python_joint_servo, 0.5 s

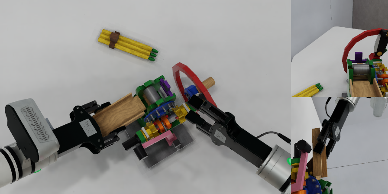R joints -2 91 -144 -98 31 -23 -88, 329 -38 222, 68 72 -12, 17 0 99, 54. L joints -15 -78 133 82 41 30 -78, 350 111 138, 39 -76 -52, -89 -45 -1, 47. Camera 165 64 935, 27 -3 -96, -11 -99 0
right.servo_j([-0.037, 1.594, -2.515, -1.704, 0.542, -0.395, -1.536])
right.gripper.move(0.054)
left.servo_j([-0.267, -1.359, 2.330, 1.424, 0.712, 0.527, -1.358])
left.gripper.move(0.047)

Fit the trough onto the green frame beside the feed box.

right.gripper.move(0.055)
left.servo_j([-0.266, -1.362, 2.328, 1.422, 0.708, 0.533, -1.354])
left.gripper.move(0.001)
